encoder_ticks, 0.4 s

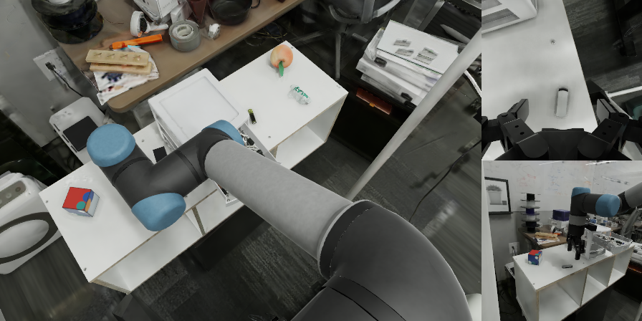R joints -179 -63 95 -122 -90 109, 623 145 76, 0 0 -100, -95 31 0, 85. Camera 270 155 844, 35 -29 -89, -64 -77 0
12,1334,3131,656,1023,3292,85

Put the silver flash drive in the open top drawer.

35,1380,3117,623,1023,3368,85
